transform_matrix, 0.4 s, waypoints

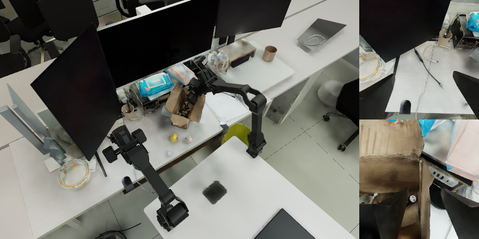R 501 -239 131, 69 22 -69, 42 -90 13, 48. L 352 298 300, 75 -3 -66, -2 -100 2, 85. Camera -224 422 1230, 45 -36 -82, -62 -78 0
right matrix: 0.589 0.417 0.693 0.501 0.375 -0.900 0.223 -0.239 0.716 0.128 -0.686 0.131; gripper: 0.048
left matrix: 0.660 -0.025 0.751 0.352 -0.004 -1.000 -0.029 0.298 0.751 0.016 -0.660 0.300; gripper: 0.085

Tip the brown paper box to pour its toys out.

right matrix: 0.583 0.414 0.699 0.505 0.385 -0.898 0.212 -0.237 0.716 0.146 -0.683 0.125; gripper: 0.046
left matrix: 0.659 -0.025 0.751 0.352 -0.004 -1.000 -0.029 0.298 0.752 0.016 -0.659 0.300
